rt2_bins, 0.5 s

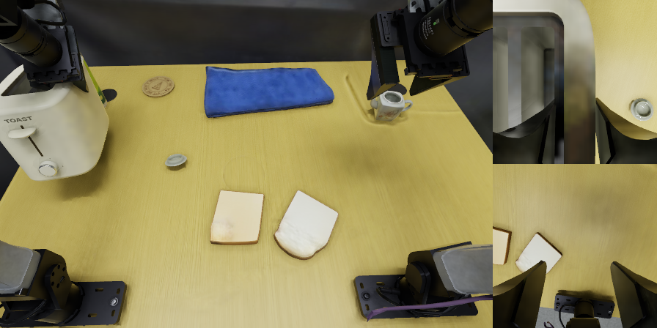R 270 -257 270, 50 10 -86, 14 -99 -4, 72. L 373 333 203, 58 14 -80, 20 -98 -2, 36. Camera -81 -9 557, 58 -1 -82, -2 -100 0

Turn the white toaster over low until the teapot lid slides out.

0 129 173 107 131 111 134 44 127 127 122 129 125 128 255
